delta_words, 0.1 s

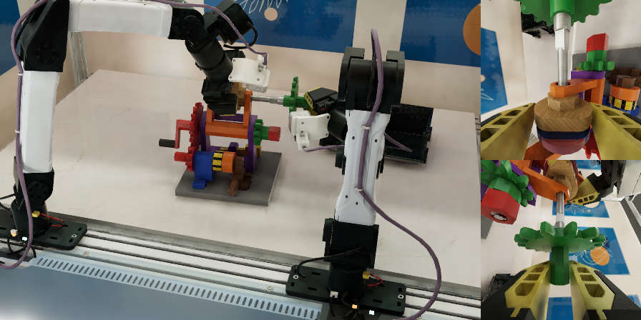R 143 573 1170, -56 -6 83, -1 -100 -7, 22. L -11 566 1192, 34 81 48, -16 56 -81, 68. Camera 756, 0 52 85, 100 0 0

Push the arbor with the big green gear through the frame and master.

R left 7 ccw 1 close 22 L close 42
